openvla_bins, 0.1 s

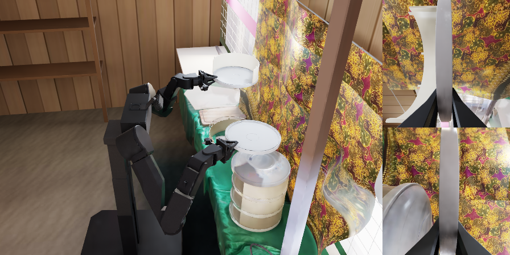R 199 76 1671, 79 -32 52, 3 -83 -55, 17. L 136 -275 2084, 97 -14 21, 0 82 57, 17. Base. Camera 1397, 0 -83 -56

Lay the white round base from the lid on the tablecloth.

121 114 148 128 127 128 0 128 128 128 128 128 128 0 128 128 128
